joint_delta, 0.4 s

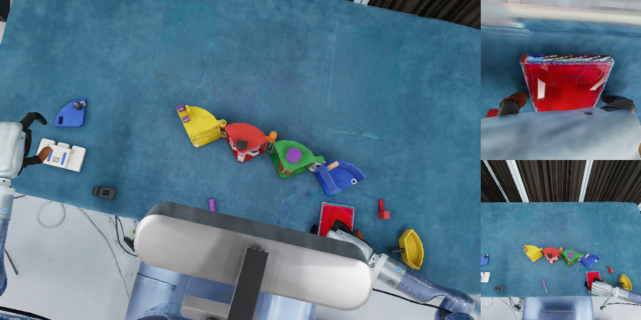R joints 25 -91 7 -40 -152 79 -22, 297 -234 10, 50 3 -86, -7 100 -1, 94, tips 0 78 134, -8 161 135, -13 79 74, -29 85 66, -47 88 59. L joints -11 -58 4 -106 70 92 5, 332 440 226, 46 -38 -80, 88 23 40, 45, tips -1 96 120, 14 138 136, 23 76 92, 36 81 76, 55 87 71. Camera 216 -5 1103, 18 4 -98, 23 -97 0

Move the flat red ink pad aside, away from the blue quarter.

R500500500500500501500464t500504498i499492501l500500500 L500500500500500500500507t500500500i500500500m500500500
